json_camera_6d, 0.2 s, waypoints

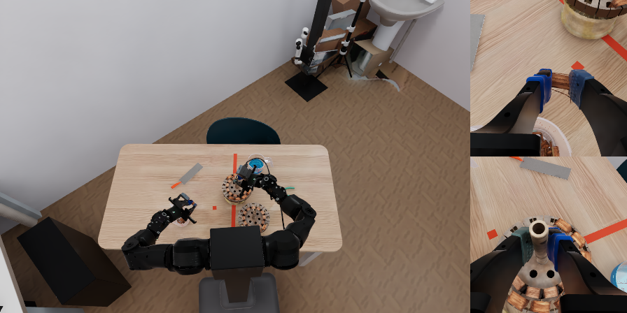R 6 107 1306, -71 -3 70, 44 -80 41, 14. L -193 217 1295, 56 -26 79, 75 58 -34, 18. Camera 1370, -2 -48 -88
{"right": {"position": [0.006, 0.107, 1.306], "rotation": [-0.550, -0.602, -0.578, 0.438, -0.798, 0.414], "gripper": 0.014}, "left": {"position": [-0.193, 0.217, 1.295], "rotation": [0.369, -0.777, -0.510, 0.745, 0.575, -0.337], "gripper": 0.018}}

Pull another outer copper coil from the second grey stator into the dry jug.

{"right": {"position": [0.011, 0.115, 1.312], "rotation": [-0.572, -0.604, -0.556, 0.437, -0.797, 0.416], "gripper": 0.000}, "left": {"position": [-0.235, 0.239, 1.290], "rotation": [0.365, -0.803, -0.472, 0.777, 0.542, -0.320], "gripper": 0.000}}
